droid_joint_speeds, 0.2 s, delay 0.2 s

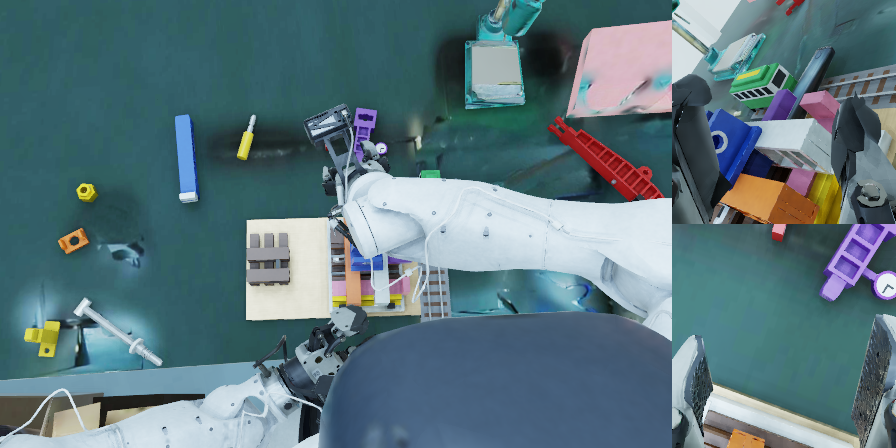R joints -7 -73 -17 -85 7 52 21, 517 8 138, 63 16 -76, 33 -94 7, 66. L joints 61 -47 4 -94 94 41 25, 245 -3 135, 50 -86 6, -63 -41 -66, 49. Camera 170 52 1050, 26 -2 -97, -7 -100 0

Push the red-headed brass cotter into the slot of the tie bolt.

[-0.31, -0.24, 0.17, 0.45, 0.00, 0.02, -0.30, 0.45, 0.00, 0.00, 0.00, 0.00, 0.00, 0.00, 0.00, 0.59]
